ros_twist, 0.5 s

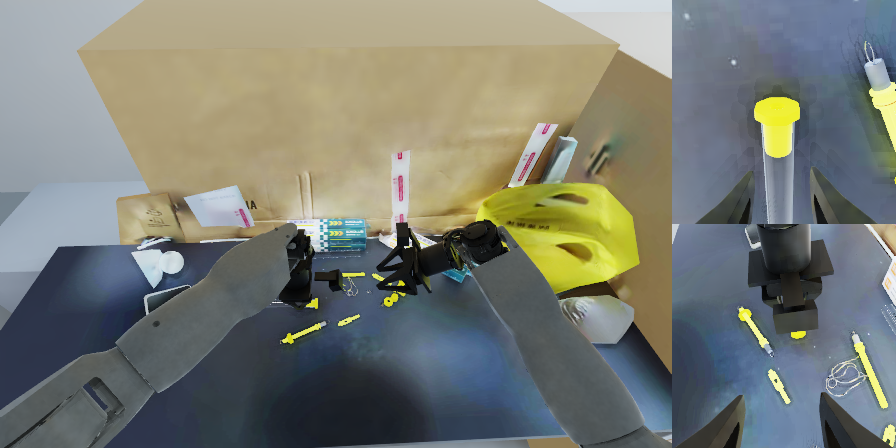R 567 -42 157, 1 84 -54, 99 -9 -12, 45. L 585 145 29, -1 -1 -100, -100 1 1, 34. Base. Camera 159 60 742, 69 0 -72, 0 -100 1

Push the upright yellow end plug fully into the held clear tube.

right_twist: {linear: {x: 0.000, y: 0.000, z: 0.000}, angular: {x: 0.00, y: 0.00, z: 0.00}}
right_gripper: {position: 0.046}
left_twist: {linear: {x: 0.007, y: -0.001, z: 0.077}, angular: {x: 0.00, y: -0.01, z: 0.00}}
left_gripper: {position: 0.035}
cmd_vel: {linear: {x: 0.000, y: 0.000}, angular: {z: 0.000}}
